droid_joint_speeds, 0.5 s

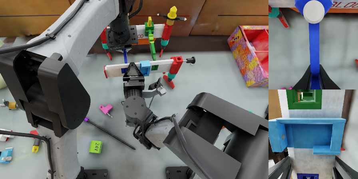R joints 48 106 27 78 46 92, 351 5 144, 100 2 -1, -1 1 -100, 62. L joints -21 126 124 -75 -2 -26, 448 33 154, 23 -5 -97, 7 -99 7, 10. Camera 80 6 553, 43 -1 -90, -3 -100 0

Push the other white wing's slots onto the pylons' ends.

[0.00, 0.00, 0.01, -0.01, 0.00, 0.00, 0.78, 0.00, 0.00, 0.00, 0.00, 0.00, 0.00, 1.00]
